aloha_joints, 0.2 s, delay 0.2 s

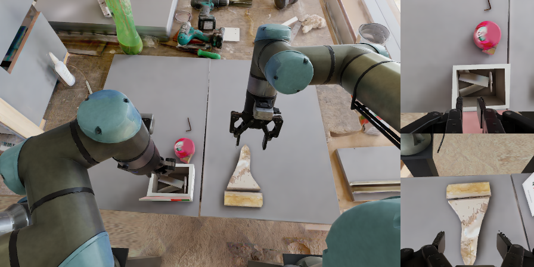R joints 94 -81 108 -90 -86 8, 367 -130 135, -47 5 -88, 9 100 1, 72. L joints 29 -121 135 -107 -88 -239, 256 135 187, 6 -3 -100, -2 -100 2, 22. Camera 75 1 765, 46 3 -89, 3 -100 -2
[0.504, -2.106, 2.350, -1.863, -1.539, -4.173, 0.25, 1.635, -1.417, 1.892, -1.570, -1.506, 0.143, 0.83]

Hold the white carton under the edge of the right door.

[0.495, -2.094, 2.292, -1.815, -1.538, -4.182, 0.25, 1.635, -1.424, 1.884, -1.557, -1.506, 0.143, 0.82]
